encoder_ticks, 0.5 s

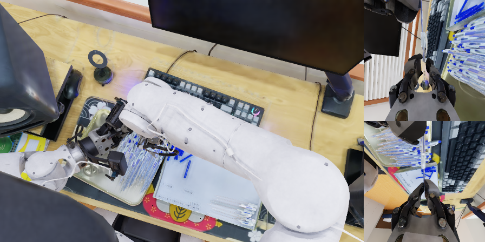R joints 24 -82 -30 -92 15 -1 68, 360 -5 145, -1 -3 -100, 98 -20 0, 1. L joints 69 -34 -22 -115 121 20 -18, 373 97 108, 78 -59 -23, -39 -17 -91, 8. Camera 205 -112 958, 25 8 -96, 31 -95 0
2324,1111,1712,1000,2219,2038,2816,1,2838,1665,1797,744,3422,2277,1848,8

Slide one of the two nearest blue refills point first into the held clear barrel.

2304,1069,1717,1048,2222,2038,2820,0,2838,1665,1797,744,3422,2277,1848,0
